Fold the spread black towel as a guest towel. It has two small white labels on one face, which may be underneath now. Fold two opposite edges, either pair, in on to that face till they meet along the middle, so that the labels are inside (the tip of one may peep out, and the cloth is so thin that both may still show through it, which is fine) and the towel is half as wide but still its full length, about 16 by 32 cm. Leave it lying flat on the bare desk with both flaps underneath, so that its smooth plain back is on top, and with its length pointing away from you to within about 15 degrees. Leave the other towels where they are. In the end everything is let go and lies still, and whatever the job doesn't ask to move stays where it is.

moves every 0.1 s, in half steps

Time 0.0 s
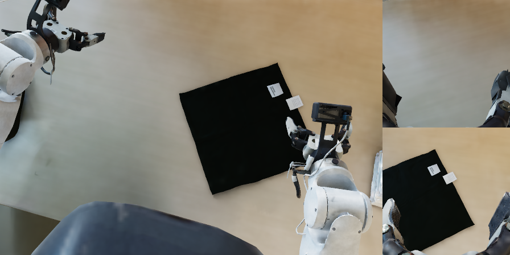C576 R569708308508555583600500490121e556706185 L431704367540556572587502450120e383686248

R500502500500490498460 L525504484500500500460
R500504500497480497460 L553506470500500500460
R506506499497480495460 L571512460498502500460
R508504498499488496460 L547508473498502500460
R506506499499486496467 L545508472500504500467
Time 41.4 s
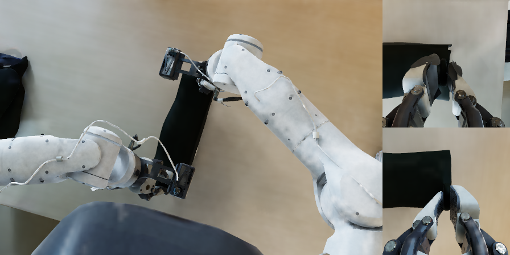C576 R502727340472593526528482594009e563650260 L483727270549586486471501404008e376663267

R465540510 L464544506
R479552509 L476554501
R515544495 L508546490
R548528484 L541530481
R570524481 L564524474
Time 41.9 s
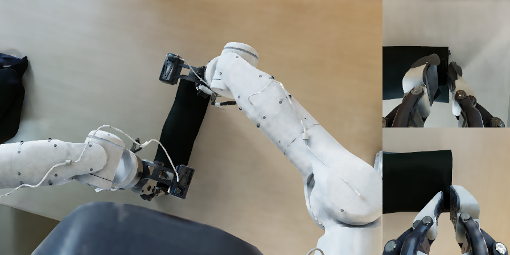C576 R504736339472593526529482594009e561654259 L486736269549586486472501404008e378667266

R569528479 L564530476
R542520485e533516483 L539522481
R540526485e527520482 L535528484e534536497
R534530485 L538538486e540540494
R544534484 L543536481
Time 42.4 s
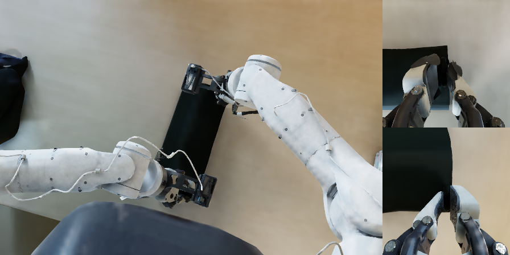C576 R516742336473593526529482594009e570657255 L498742265549586486472501404008e389676268

R527522490 L522522489
R517520492 L514524491
R515522495 L513528493
R519526492 L514528489
R517522494 L512522491
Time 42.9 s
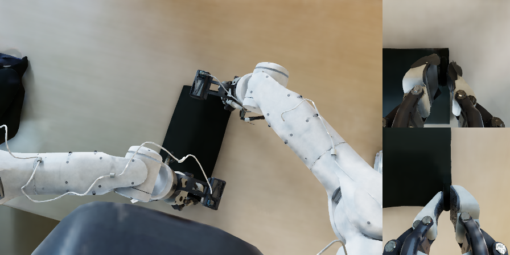C576 R520747334472593526528482594009e572659253 L502747264549586486472500404008e394679267

R513518495 L510518492
R512516497 L509516492
R512516497 L507516492
R512514497 L507518492
R511514496 L507518492
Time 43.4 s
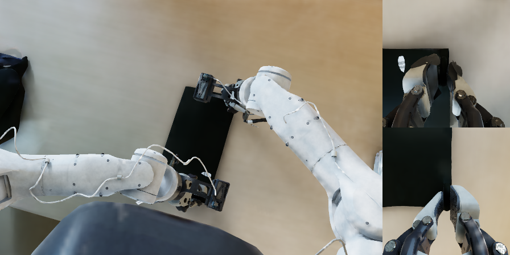C576 R523750334472593526528482594009e573660253 L505750263549586486472500404008e396681267

R510510498 L505512493
R506506499 L501506496
L499504496
L497504497
L497504497
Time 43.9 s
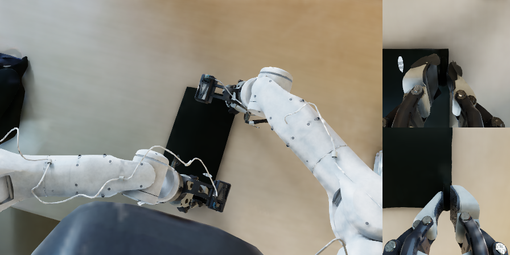C576 R523751333472593526528482594009e573660252 L505751263548586486472500404008e397681267

L500504498
hold
hold
hold
hold
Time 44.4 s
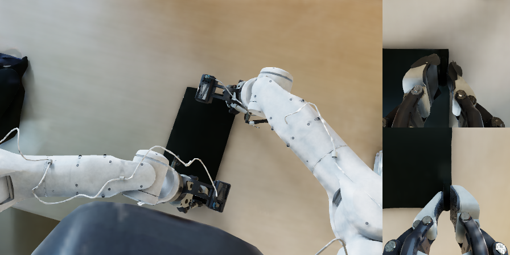C576 R524751333473593526528482594009e573661252 L505751263548586486472500404008e397681267

hold
R500500500500498500537 L500500500500500500537
R500500500500498500537 L500500500500500500537
R500500500500500500530 L500500500500500500530
R500500500500500500511 L500500500500500500510
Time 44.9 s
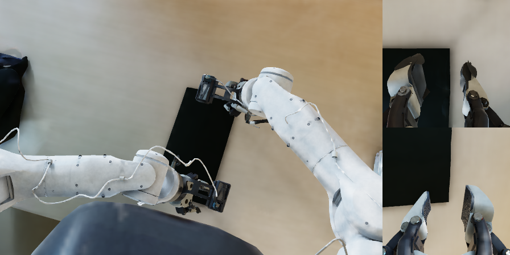C576 R524751333472593526528482594044e573660252 L505751263548586486472500404043e397681267

hold
hold
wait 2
R510454498 L488456503
R521410493 L477410505
R550396495 L453398520
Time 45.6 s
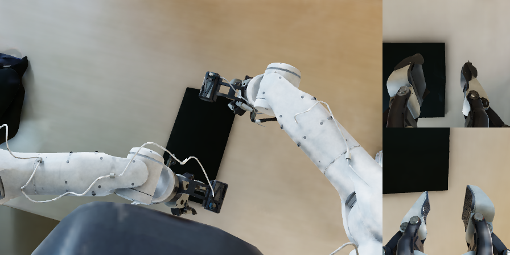C576 R527741332473593525528483595045e578656251 L501741262548586484472498404044e393678268

R571410489 L430410527
R569444487 L432446525
R547468492 L455470518
R529484494e521500481 L468484511
R525488495 L473486510
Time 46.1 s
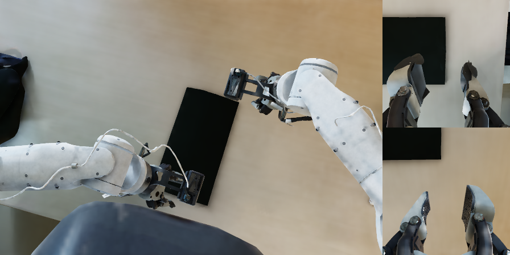C576 R540731329473593525528482594045e588650244 L488732266548587485472499404044e380669267

R520490496 L479488509
R515494495 L485490507
R514494497 L487490507
R514492499 L487490507
R514492499 L487490507
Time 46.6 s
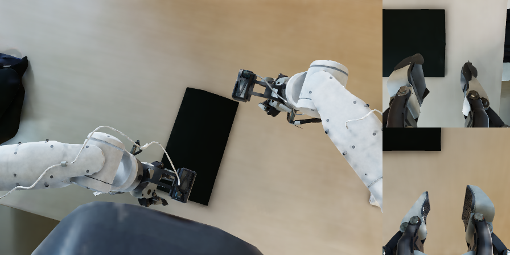C576 R544730328473593525528483594045e591650242 L484730267548587485472499404044e376666265

R512490499 L487492507
R506492501 L491494506
R502496502 L497494505
L500494502
L500496502
L500496502
L501496504
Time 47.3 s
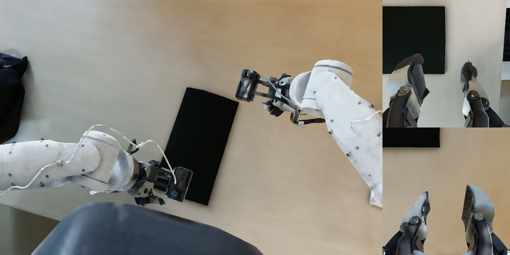C576 R546729328473593525528483594045e592650241 L483729267548586485472499404044e375665265

L501498504
hold
hold
hold
hold
